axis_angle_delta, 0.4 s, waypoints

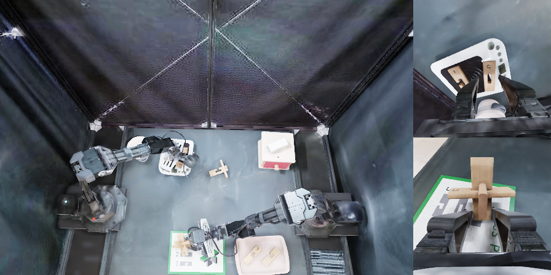R -137 77 22, -21 80 -57, 97 24 -2, 28. L 223 165 45, 0 -1 -100, -93 37 -1, 49. Camera -222 7 1257, 43 0 -90, 2 -100 1

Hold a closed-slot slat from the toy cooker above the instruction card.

right position: 0.1 0.0 -0.1; rotation: -0.17 0.53 -0.83 0.7; gripper: 3.9
left position: -0.3 0.4 -0.7; rotation: 0.93 0.36 0.02 0.5; gripper: 3.6
